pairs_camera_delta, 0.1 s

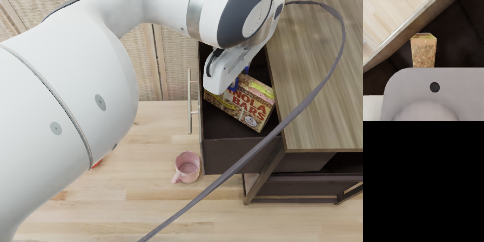R 120 -88 573, 10 55 83, 62 -69 38, 26. Camera 889, -4 -51 -86

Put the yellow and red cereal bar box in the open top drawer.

position x=+17 y=+1 z=-1 rotation rx=-1.6 ry=-5.7 rz=-12.7 grip=-2
